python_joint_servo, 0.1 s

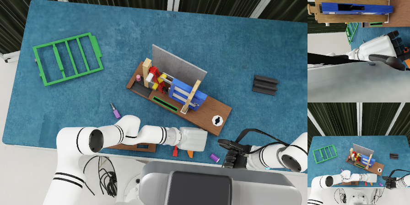R joints 30 -60 70 -110 103 80 -29, 290 -192 187, 47 82 -34, -16 -30 -94, 33, tips -9 74 133, -8 130 139, -15 90 84, -33 89 79, -52 94 76. L joints -85 -112 2 -56 108 35 -3, 294 -118 6, 2 -1 -100, -3 -100 1, 16, tips -7 73 133, -5 113 140, 6 84 87, 23 85 82, 42 91 79. Camera 202 15 1118, 21 2 -98, 10 -99 0
right.servo_j([0.531, -1.052, 1.215, -1.914, 1.790, 1.388, -0.507])
right.gripper.move(0.033)
right.move_thumb(-0.009, 0.074, 0.133)
right.move_index(-0.008, 0.130, 0.139)
right.move_middle(-0.015, 0.090, 0.084)
right.move_ring(-0.033, 0.089, 0.079)
right.move_little(-0.052, 0.094, 0.076)
left.servo_j([-1.491, -1.955, 0.039, -0.980, 1.877, 0.616, -0.051])
left.gripper.move(0.016)
left.move_thumb(-0.007, 0.073, 0.133)
left.move_index(-0.005, 0.113, 0.140)
left.move_middle(0.006, 0.084, 0.087)
left.move_ring(0.023, 0.085, 0.082)
left.move_little(0.042, 0.091, 0.079)

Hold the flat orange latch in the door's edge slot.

right.gripper.move(0.030)
left.servo_j([-1.486, -1.956, 0.039, -0.983, 1.876, 0.615, -0.045])
left.gripper.move(0.000)
